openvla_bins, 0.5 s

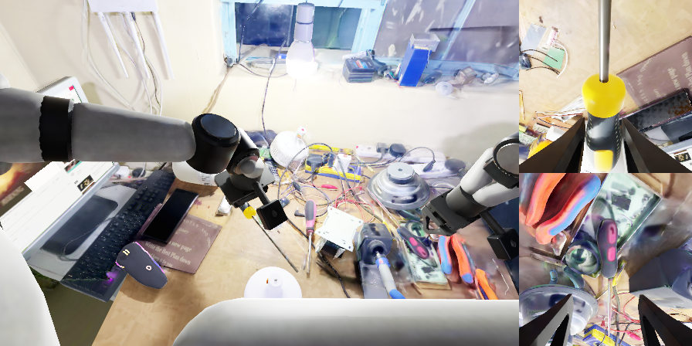R 390 110 561, 5 57 82, -90 39 -22, 54. L -41 59 560, -16 55 82, -82 40 -42, 29. Base. Camera 617, 0 -70 -72

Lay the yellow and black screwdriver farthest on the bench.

128 128 128 128 128 128 152 116 166 92 125 96 98 0 128 128 128
